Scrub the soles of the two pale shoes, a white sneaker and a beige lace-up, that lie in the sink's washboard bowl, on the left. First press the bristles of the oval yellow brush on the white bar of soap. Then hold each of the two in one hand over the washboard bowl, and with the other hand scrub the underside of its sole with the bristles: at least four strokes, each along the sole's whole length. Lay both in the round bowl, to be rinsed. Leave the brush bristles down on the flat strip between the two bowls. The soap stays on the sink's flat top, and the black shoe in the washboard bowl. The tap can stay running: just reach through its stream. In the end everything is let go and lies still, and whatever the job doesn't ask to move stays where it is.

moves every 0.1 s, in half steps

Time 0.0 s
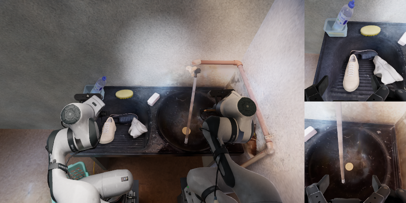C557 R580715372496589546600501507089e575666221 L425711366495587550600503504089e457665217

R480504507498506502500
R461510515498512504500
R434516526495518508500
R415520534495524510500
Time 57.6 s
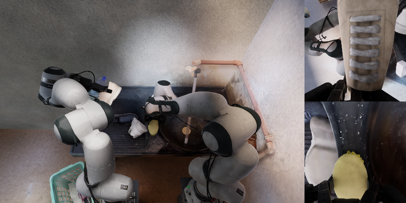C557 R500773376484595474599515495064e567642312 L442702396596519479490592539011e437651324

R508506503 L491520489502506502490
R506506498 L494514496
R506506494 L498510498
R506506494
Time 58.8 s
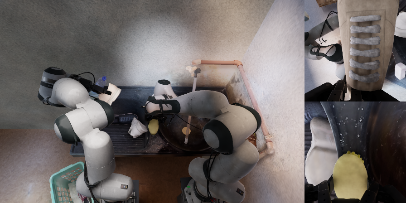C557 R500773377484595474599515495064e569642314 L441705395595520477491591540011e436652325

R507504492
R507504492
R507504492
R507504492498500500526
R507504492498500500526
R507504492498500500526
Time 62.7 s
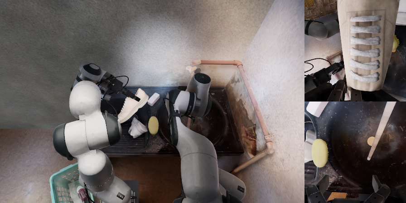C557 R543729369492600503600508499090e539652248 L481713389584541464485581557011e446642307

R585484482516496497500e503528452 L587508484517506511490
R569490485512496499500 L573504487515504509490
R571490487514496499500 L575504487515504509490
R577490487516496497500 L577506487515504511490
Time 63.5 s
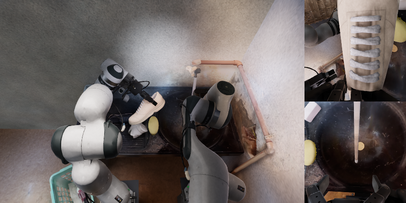C557 R562722364494598517600506501090e538660236 L505717384575553461484573567011e447639300

R595486494518496495500 L583510492519506513490
R580490497514498495500 L569506493515504511490
R580490495516498495500 L571506493515504511490
R584490496516496495500 L573506495517504511490
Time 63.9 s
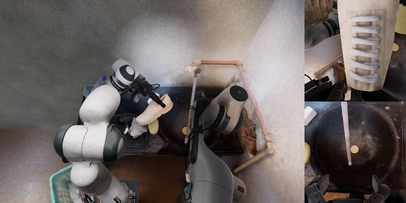C557 R574717362495597525600504502090e537664233 L518720382570559460483568572011e449639298

R593486492518496493500 L580510495519506513490
R578492495514498495500 L566506496517504509490
R570494497512498495500 L570506497517506511490
R562496498510498495500 L574506499519506511490
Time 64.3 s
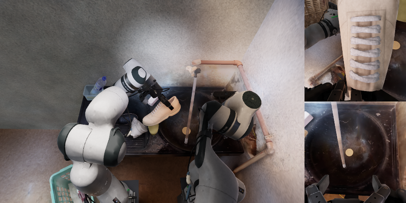C557 R583714360497595531600503503090e536666231 L529722379565565460484563576011e451639298

R564496498510498495500 L582508502519506513490
R556500500508498497500 L570504507517504511490
R550502501508498497500 L574504509517506511490
R544506501506498496500 L577508513519508511490
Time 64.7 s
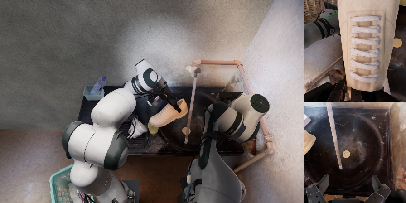C557 R588712360497594534600502503090e535667231 L539723376561569461484559579011e453639297

R544506501506498496500 L587514516521508513490
R538506503506498496500 L577514521517506511490
R532508504 L581522522517506513490
R526510504 L583528522519508513490
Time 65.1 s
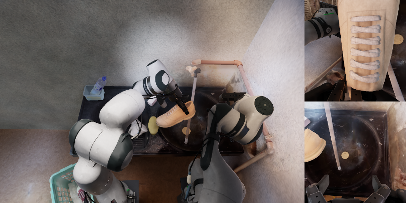C557 R590711359497593537600502504090e535668230 L551725373554575462486553583011e459640298

R524512504 L591532522521510515490
R524512504 L577526523519508511490
R520512503 L577534523517506511490
R514508503 L577544523519506511490
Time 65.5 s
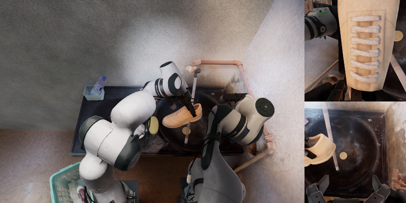C557 R593712359498593538600500504090e534668231 L561729372549579463487548587011e464642300

R506504502 L581554523519508511490
R502502504 L569544523517506509490
L567554523517506509490e546526533
L563564524517508509490e546528535
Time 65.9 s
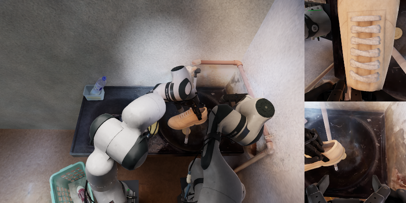C557 R594713359499592538600500504090e534668231 L570736370543583466488543589011e471644302

L562574526517508509490
L550560529514506505490
L542568531514504505490
R498496502 L538574531514504505490
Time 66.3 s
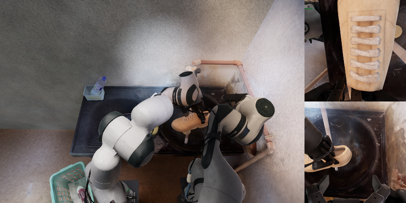C557 R594714360499593538600500504090e534667231 L577748370538587468489539592011e477648306

R498496502 L536586529514506505490
R498494502 L532570526512506503490
R498494502 L528576526512506501490
R498496502 L524582526512506501490
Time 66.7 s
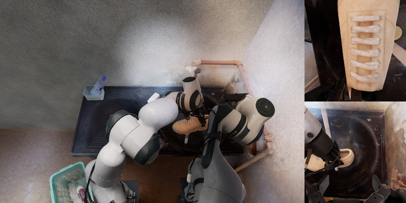C557 R594713360499593538600500504090e534667231 L580758370535588469489537592011e482651309

L520590525514508499490
L518576525512508499490
L516580523512508497490
L515584521510508497490
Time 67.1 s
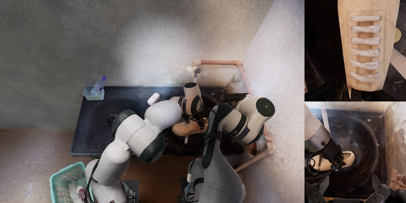C557 R594713360499593538600500504090e534667231 L580770370532590470489535593011e486655311

L515592521510508497490
L515576519508506495490
L517580519508506495490
L517582519508506495490
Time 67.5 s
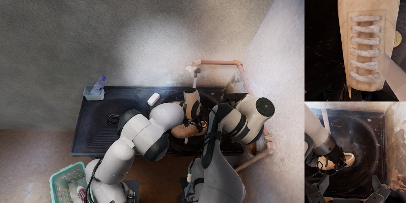C557 R594713360498593538600500504090e535667231 L580783371530591471490533594011e491660314

Re489500507 L519590519508506495490
Re489500507 L519574519509506493490
L519578519509506493490
L519576519509504493490
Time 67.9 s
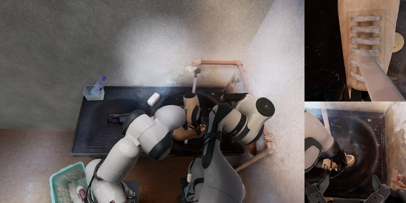C557 R594713360498593538600500504090e535667232 L580795370529592472491532594011e495665317

L517572521509504493490
L517566519506504494490
L517556519506506494490
L517546521507504492490
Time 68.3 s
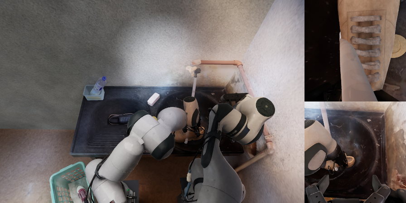C557 R594713360499593538600500504090e534667232 L580804370527592473491531595011e498670319

L517538521507504492490
L515532519507504492490
L513528519507504492490
L513526517507504492490
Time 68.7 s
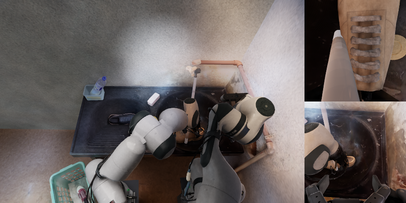C557 R594713360498593537600500504090e533667232 L580808371527592473491530595011e499673320

L513526517507504492490
L513526517505504492490
L511522517505504492490
L511516517505504492490
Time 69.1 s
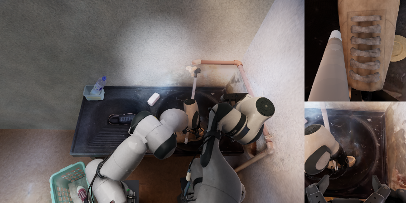C557 R594713360498593537600500504090e533667232 L581810371527593473492530595011e500674321

L511512517505504490490
L511508517505504490490
L511506517505502490490
L509506517505502492490
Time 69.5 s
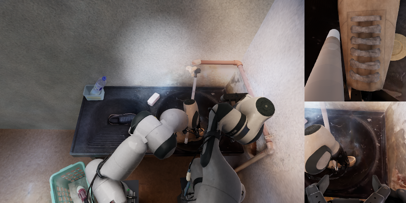C557 R594713360498593537600500504090e533667232 L581811372528592474493530595011e500675321

L507506513504502494490
L503506508
L504504504
hold
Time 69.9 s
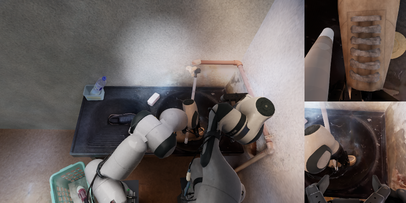C557 R594713360498593537600500504090e533667232 L582812373530592475494528596011e500676322

hold
hold
hold
hold
hold
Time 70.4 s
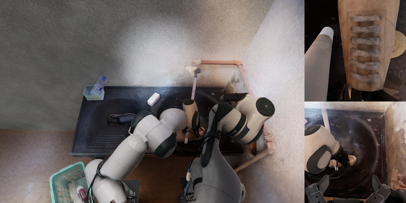C557 R594713360498593538600500504090e533667232 L582812373530592475494528596011e500676322

L498498500500500500529
L498498500500500500529
L498498498500500500529
L494502496500500500519
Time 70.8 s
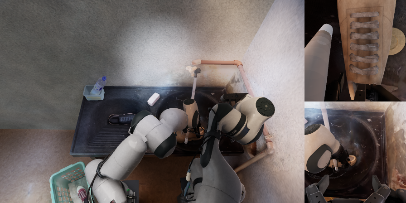C557 R593713360498593538600500504090e533667232 L583811374531592475494528596029e500676322

L490508493498500502510
L489510491
L488510493
L488510493
L488510493
L488510493
L488510493
L488510493
L484490497
L480470501
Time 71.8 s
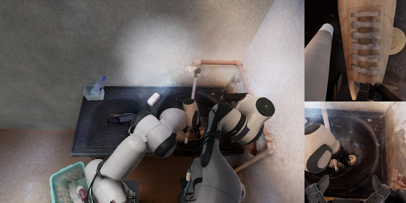C557 R593713360498593538600500504090e533667232 L583810374531592475494528596040e500675322

L469430508
L461390515500502502500
L448354521504506496500
L441332518509512493500
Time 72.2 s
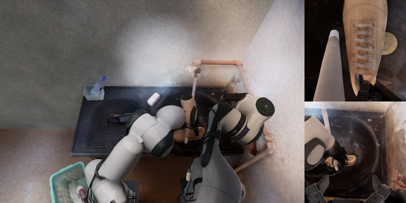C557 R593713360498593538600500504090e533667232 L579803375531592474494529596040e496670321

L451368507508512495540
L442372498511516493540
L434374494513520491540
L420364493515524489537
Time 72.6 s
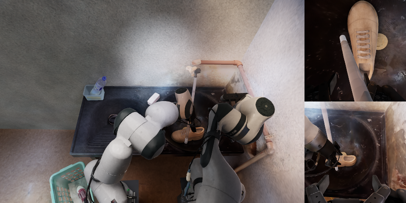C557 R593713360498593538600500504090e533667232 L570783377535591476502525597065e485657315

L410352494517526485527
L396350495517528483518
L386354494519530483509
L390378495519528485500
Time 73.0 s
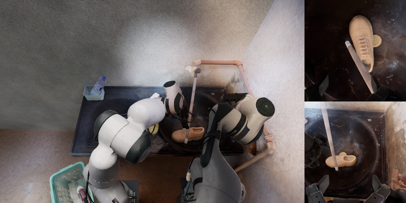C557 R593713360498593538600500504090e533667232 L556765377540589477516518597088e472646307

L396400495517526485500
L406418496517524487500
L434440498513518491500
L436448502513516491500
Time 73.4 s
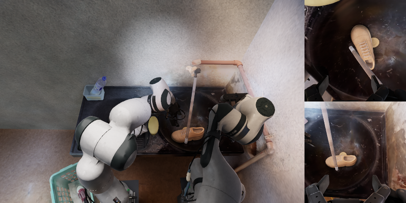C557 R593713360498593538600500504090e533667232 L543757376544587478525512596088e461641300

L429450505513518491500
L419450509515520489500
L433452512513516491500
L429456511513514491500
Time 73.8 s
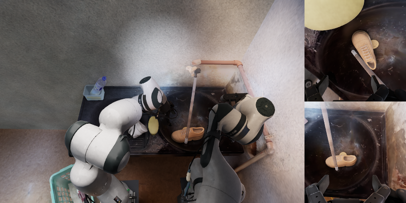C557 R593713360498593538600500504090e533667232 L531753376547586478533506594088e455639296

L425458511515516491500
L415462512515518491500
L431464511513514493500
L427464513513514493500
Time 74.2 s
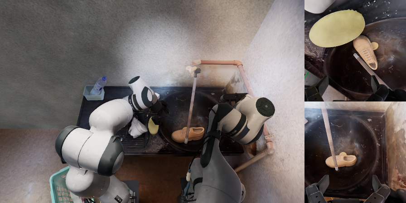C557 R593713360498593538600500504090e533667232 L520752376550584478539501592088e450638292

L423464515515516491500
L411464516515518491500
L427466515513516493500
L425464517513516493500
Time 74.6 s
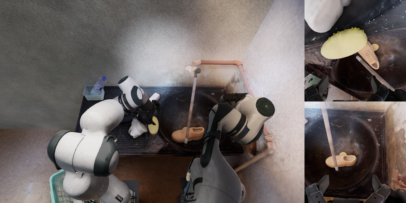C557 R593713360498593538600500504090e533667232 L508751377553582478545495589088e446637290

L423464517515516493500
L411466518515518491500
L427468517513514493500
L423468519513514493500
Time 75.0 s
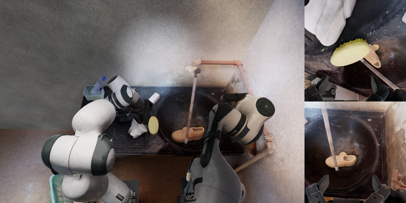C557 R593713360498593538600500504090e533667232 L498750377555580478549490586088e443637289

L419468519515516493500
L408466520515518493500
L425468519514514495500
L420468523514514495500
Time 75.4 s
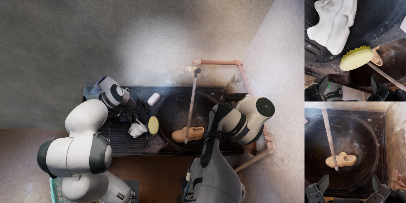C557 R593713360498593538600500504090e533667232 L486749378559578478554483582088e440637288

L414472524514516495500
L402474525515520493500
L418474527512516495500
L418490533514518495500
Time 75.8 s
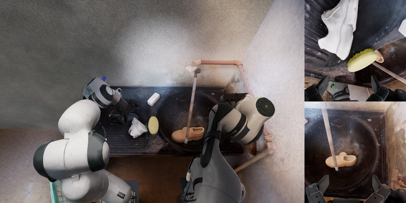C557 R593713360498593538600500504090e533667232 L475748377562575478558475577088e439638288

L415508534514522495500
L407522536515524493500
L423518537510520497500
L445534538510518497500
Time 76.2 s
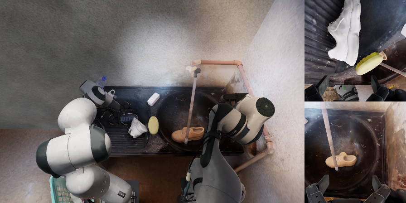C557 R593713360498593538600500504090e533667232 L465752376564573477562468571088e439638292

L469542540510516497500
L481548539510516495500
L483546539508514497500
L481534541508510499500
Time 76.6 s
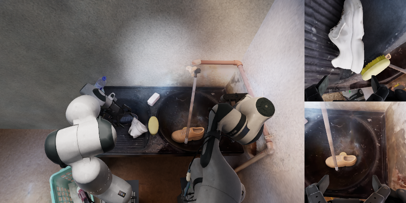C557 R593713360498593538600500504090e533667232 L463760376565571474566463565088e442640301

L483524543508508499500
L485516545508506499500
L485512543508506501500
L487508543508506501500
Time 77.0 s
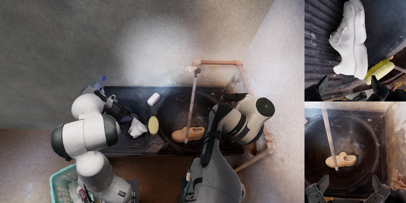C557 R593713360498593538600500504090e533667232 L463766376566570473567460562088e444642306

L487506541508506501500
L489506541506504500500e502512530
L489506541506504500500e500512530
L489504541506504500500
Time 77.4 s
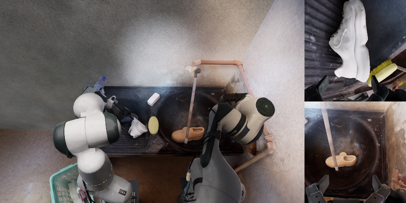C557 R593713360498593538600500504090e533667232 L462769376567569472568459561088e445643309

L489500543508502503500
L491496543506502502500
L491492543506502504500
L491492543506502504500
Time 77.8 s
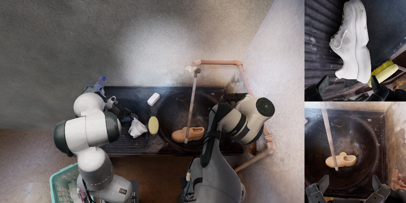C557 R593713360498593538600500504090e533667232 L462770376567569472568459560088e445643310

L491490543506502504500
L491490541506500504500
L492492536506500502500
L494496524
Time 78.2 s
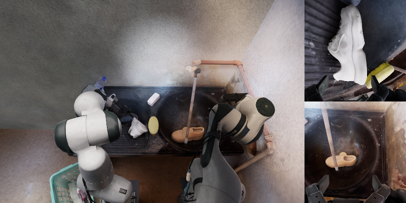C557 R593713360498593538600500504090e533667232 L461769380566571474569458559088e445643311

L497500512
L500502504
hold
hold
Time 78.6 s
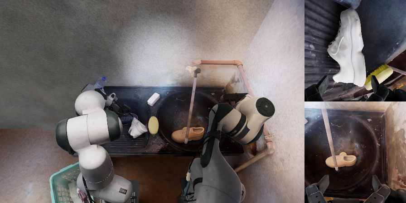C557 R593713360498593538600500504090e533667232 L461769382566571474569458559088e445644312

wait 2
L500498498
L500498498
L500498498
L500498496
L502498496
L510508495498502498500
L521520491
L531532488494502496500
L535544484494502494500
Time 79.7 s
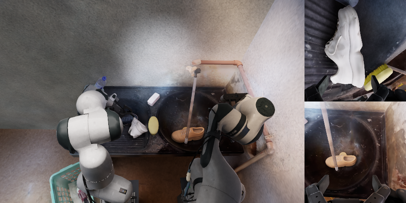C557 R593713360498593538600500504090e533667232 L464771381567569473568457559088e446644313

L533546484494502496500
L529544484
L525538486
L521532487
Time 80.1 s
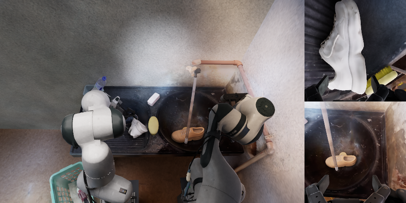C557 R593713360498593538600500504090e533667232 L468776379568567471568457560088e448646317

L521530489
L521528489
L521530487
L521530487
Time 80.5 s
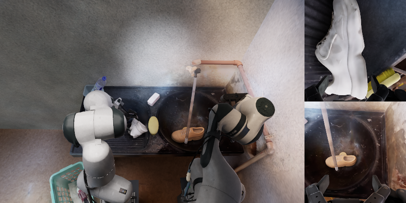C557 R593713360498593538600500504090e533667232 L471778378569567471567456560088e448647318

L515526489
L513524491
L513524493
L515524493
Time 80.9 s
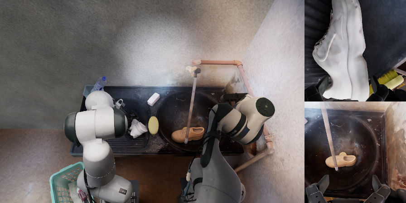C557 R593713360498593538600500504090e533667232 L473780377569567471567456560088e449647318

L515524491
L517526491
L513522491
L509518493
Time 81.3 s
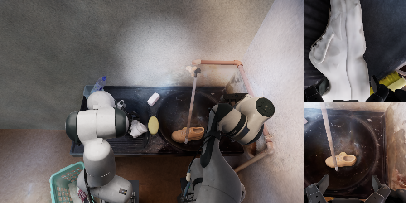C557 R593713360498593538600500504090e533667232 L475782377569567471567456560088e450648319

L506514494
L504512496
L502512496
L502510496502500504460
